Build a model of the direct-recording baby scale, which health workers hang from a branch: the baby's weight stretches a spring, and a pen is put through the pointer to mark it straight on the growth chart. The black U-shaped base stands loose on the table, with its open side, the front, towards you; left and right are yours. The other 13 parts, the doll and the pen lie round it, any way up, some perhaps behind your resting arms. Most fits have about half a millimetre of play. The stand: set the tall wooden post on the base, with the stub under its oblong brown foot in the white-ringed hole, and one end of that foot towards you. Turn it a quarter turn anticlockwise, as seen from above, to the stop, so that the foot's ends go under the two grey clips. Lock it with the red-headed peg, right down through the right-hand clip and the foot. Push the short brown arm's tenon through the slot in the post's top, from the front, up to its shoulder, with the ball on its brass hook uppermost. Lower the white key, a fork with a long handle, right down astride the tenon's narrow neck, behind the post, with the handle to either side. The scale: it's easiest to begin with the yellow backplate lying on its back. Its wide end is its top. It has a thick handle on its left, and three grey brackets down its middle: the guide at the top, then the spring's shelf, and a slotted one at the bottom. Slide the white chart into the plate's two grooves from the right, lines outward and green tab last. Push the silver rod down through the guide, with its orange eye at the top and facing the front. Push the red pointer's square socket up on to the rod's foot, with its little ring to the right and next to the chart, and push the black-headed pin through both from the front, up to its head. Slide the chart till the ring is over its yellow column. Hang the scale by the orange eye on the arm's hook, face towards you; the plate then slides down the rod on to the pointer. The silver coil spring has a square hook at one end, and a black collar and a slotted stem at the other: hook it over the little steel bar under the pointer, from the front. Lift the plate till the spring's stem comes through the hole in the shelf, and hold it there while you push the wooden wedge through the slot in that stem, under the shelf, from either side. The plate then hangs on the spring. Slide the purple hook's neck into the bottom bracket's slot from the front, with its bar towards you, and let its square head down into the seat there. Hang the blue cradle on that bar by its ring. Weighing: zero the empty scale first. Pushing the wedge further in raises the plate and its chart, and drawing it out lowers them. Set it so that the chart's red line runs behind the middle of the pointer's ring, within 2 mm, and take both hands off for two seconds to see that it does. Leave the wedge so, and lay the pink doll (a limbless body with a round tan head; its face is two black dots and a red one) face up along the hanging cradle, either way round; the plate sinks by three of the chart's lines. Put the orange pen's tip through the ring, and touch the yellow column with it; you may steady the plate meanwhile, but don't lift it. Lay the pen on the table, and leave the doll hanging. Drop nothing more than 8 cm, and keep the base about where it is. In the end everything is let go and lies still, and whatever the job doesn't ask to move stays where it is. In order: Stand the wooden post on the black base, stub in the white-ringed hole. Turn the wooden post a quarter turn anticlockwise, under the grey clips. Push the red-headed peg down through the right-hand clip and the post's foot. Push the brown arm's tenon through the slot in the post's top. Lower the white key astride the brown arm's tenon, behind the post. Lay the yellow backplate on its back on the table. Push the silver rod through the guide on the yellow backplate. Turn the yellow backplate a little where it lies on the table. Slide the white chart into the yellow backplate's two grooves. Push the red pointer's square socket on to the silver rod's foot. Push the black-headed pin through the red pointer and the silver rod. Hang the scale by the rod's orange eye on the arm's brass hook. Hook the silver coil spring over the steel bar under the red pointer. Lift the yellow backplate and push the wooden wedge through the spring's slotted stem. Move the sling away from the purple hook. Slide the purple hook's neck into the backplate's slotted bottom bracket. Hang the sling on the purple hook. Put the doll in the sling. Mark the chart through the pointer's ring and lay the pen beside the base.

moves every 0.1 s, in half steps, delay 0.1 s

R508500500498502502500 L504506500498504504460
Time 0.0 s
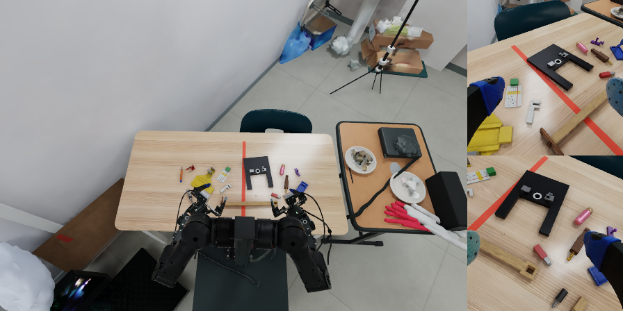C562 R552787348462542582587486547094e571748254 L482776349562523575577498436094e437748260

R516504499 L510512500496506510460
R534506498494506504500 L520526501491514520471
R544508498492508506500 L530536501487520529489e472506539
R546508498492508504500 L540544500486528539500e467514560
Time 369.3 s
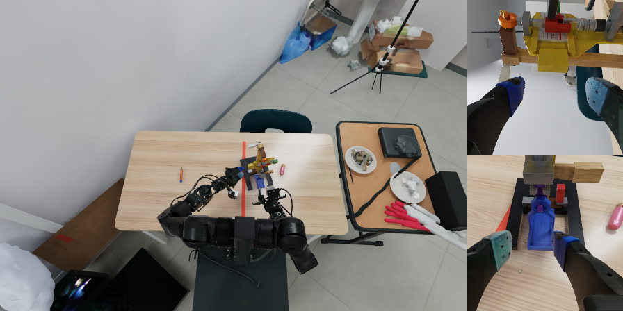C562 R535802363474537589596500528036e566762271 L510774374584501555502600496057e433755307

hold
hold
hold
hold
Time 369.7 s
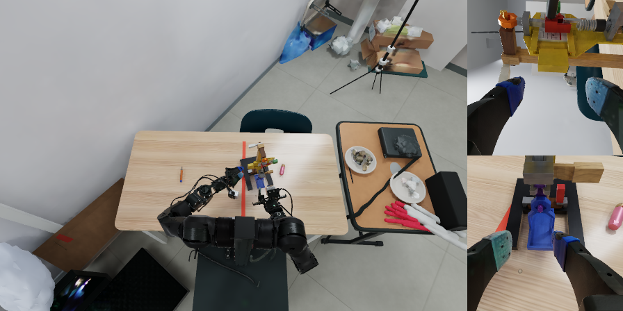C562 R535802363474537589596500528036e566762271 L510774374584501555502600496057e433755307

hold
hold
hold
R525512515494508498519
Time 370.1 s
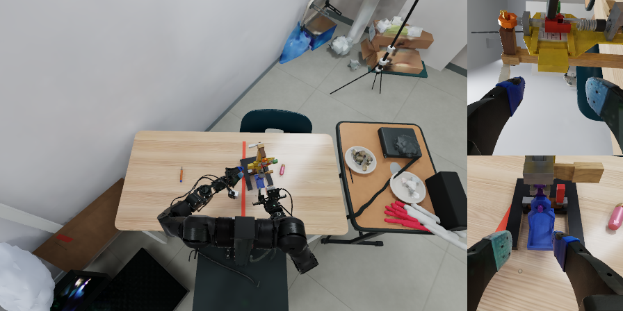C562 R535802363474537589596500528036e566762271 L510774374584501555502600496057e433755307

R549524528490516496519
R562526539488520497510
R541518526492512498500
R539518526492512498500
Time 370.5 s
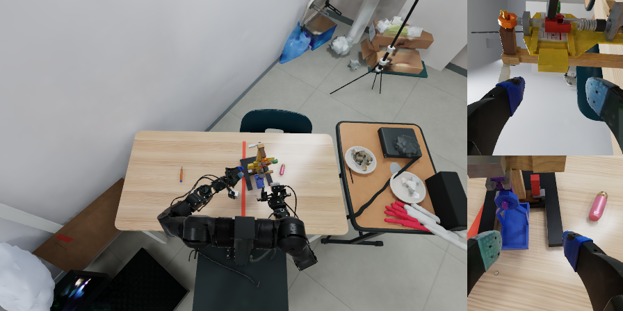C562 R545807369485545588599500517055e566763276 L510774374584501555502600496057e433755307

R549528530488516499500
R560528539488518497500
R539518526492512498500
R539518526492512498500
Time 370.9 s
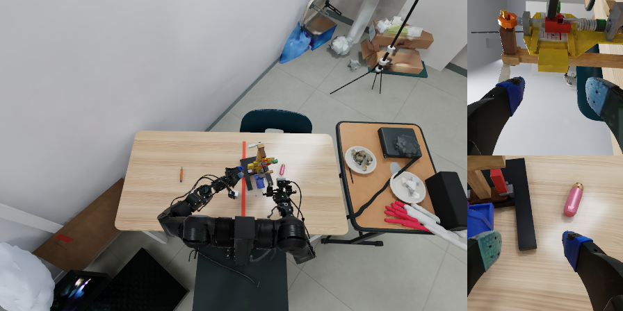C562 R554810374494550586600499507055e566765281 L510774374584501555502600496057e433755307

R545524528490514498500
R549522532490516496500
R539520524492514498500
R521512515496508500500
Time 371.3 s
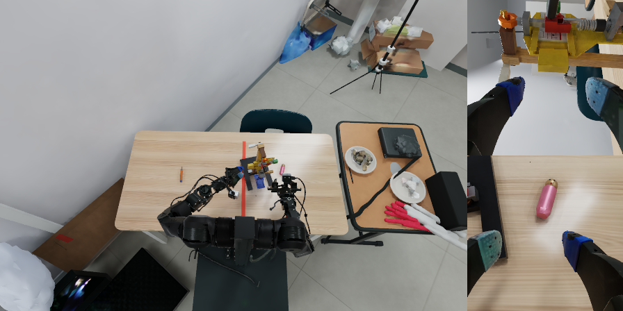C562 R563815379503555583600497498055e565765286 L510774374584501555502600496057e433755307

R509514514
R499518518
R497518520
R497514516
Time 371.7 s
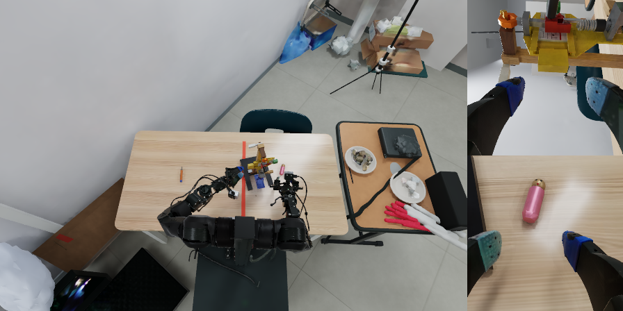C562 R565817382506556583600498494055e564766291 L510774374584501555502600496057e433755307

R495514512
R493512512
R493512512
R493510512
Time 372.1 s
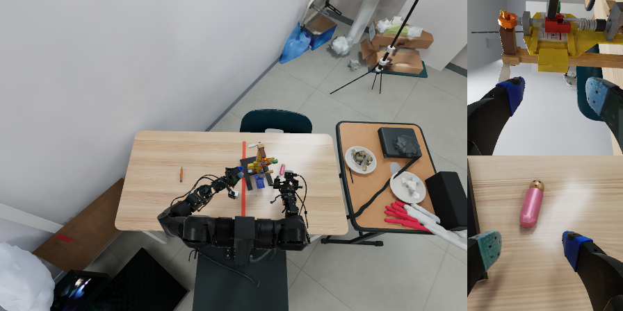C562 R566819385506556583600498494055e563766294 L510774374584501555502600496057e433755307

R494510510
R492506506
R492502502
R492500502
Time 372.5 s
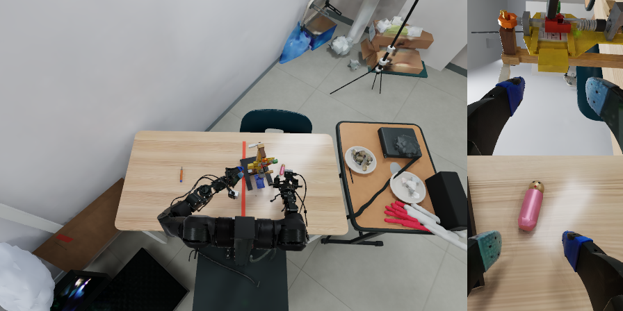C562 R566821386506556583600498494055e562766296 L510774374584501555502600496057e433755307

R492500502
R492500502
R492500502
R496500502
hold
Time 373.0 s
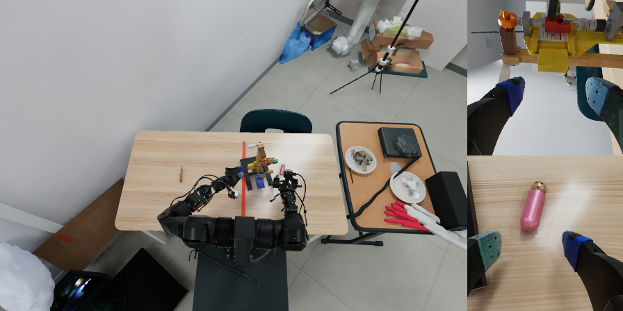C562 R565820386505556583600498495055e562766296 L510774374584501555502600496057e433755307

hold
hold
R496510510498498500489
R493520520498496500489
R495520524500498500494
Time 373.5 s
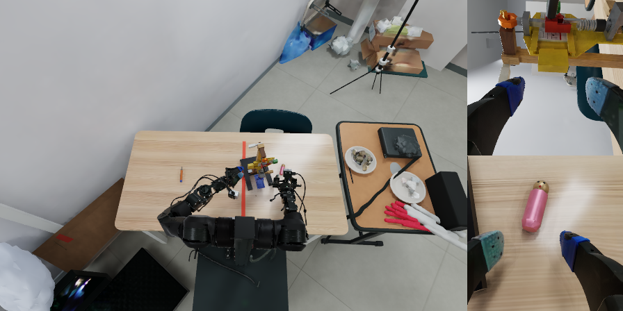C562 R564822388504557582600498497045e561766299 L510774374584501555502600496057e433755307

R499520518
R501516514
R500510508
R502508508
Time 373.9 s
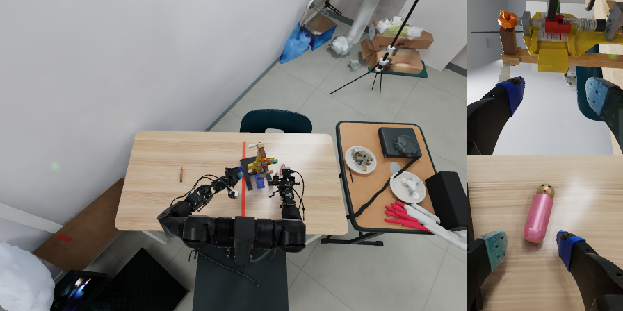C562 R564825391504557582600498497045e559765306 L510774374584501555502600496057e433755307

R502508510
R501508512
R500510510
R502510508
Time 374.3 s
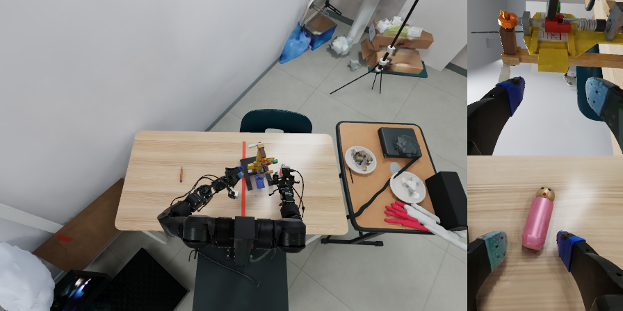C562 R564827394504557582600498497045e558764309 L510774374584501555502600496057e433755307

R502508504500500500460
R502502502500500500460
R500502500500500500471
R500500500500500500476
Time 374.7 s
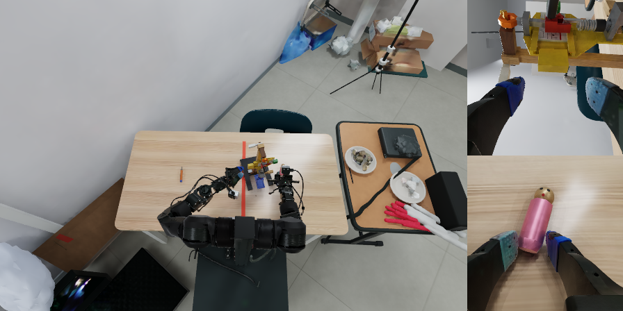C562 R564828394504556583600498497025e557763311 L510774374584501555502600496057e433755307

R500500498500500500476
R500500498500500500476
hold
hold
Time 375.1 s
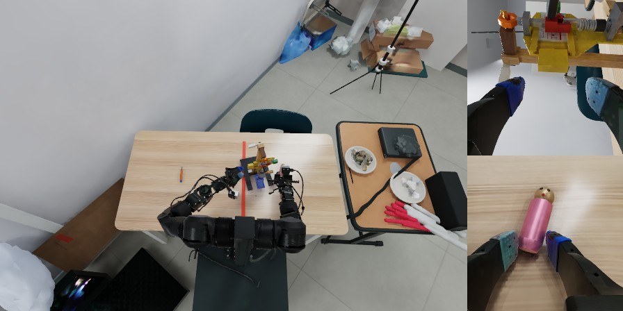C562 R564828394504556583600498497025e557763310 L510774374584501555502600496057e433755307

hold
hold
R501472472
R501444442
R499438432504498500490
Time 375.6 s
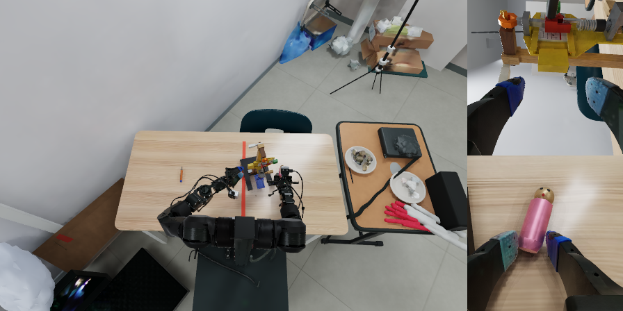C562 R563826387503560580600498498025e560765302 L510774374584501555502600496057e433755307

R493436440508494500490
R488450452508494502490
R478458459506488502490
R464460460504478500490
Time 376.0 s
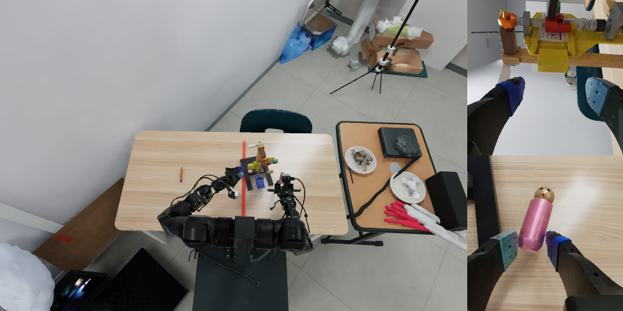C562 R560817375498558581600498504025e566765285 L510774374584501555502600496057e433755307

R465464468504478500490
R458470466504476502490
R452476458504472502490
R461482468504478502490
